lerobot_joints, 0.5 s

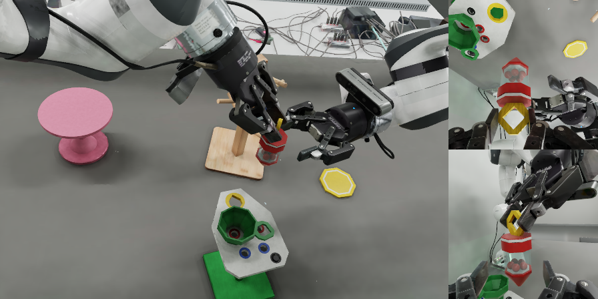R joints 64 12 -35 -138 100 89 -143, 301 -47 306, -36 93 1, 93 36 -3, 68. L joints -20 -5 -26 -124 -56 124 -81, 286 -6 364, -29 -65 -70, 91 -41 -1, 38. Camera -116 197 787, 63 -19 -75, -13 -98 14
{"right_j1.pos": 63.5, "right_j2.pos": 11.7, "right_j3.pos": -35.2, "right_j4.pos": -137.6, "right_j5.pos": 100.4, "right_j6.pos": 88.8, "right_j7.pos": -143.3, "right_grip.pos": 80, "left_j1.pos": -20.4, "left_j2.pos": -5.3, "left_j3.pos": -25.8, "left_j4.pos": -123.6, "left_j5.pos": -56.4, "left_j6.pos": 124.3, "left_j7.pos": -81.1, "left_grip.pos": 45}

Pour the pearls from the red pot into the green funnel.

{"right_j1.pos": 63.4, "right_j2.pos": 12.4, "right_j3.pos": -35.2, "right_j4.pos": -137.2, "right_j5.pos": 100.1, "right_j6.pos": 88.2, "right_j7.pos": -145.0, "right_grip.pos": 80, "left_j1.pos": -20.5, "left_j2.pos": -5.7, "left_j3.pos": -25.6, "left_j4.pos": -123.8, "left_j5.pos": -56.5, "left_j6.pos": 124.3, "left_j7.pos": -81.5, "left_grip.pos": 0}
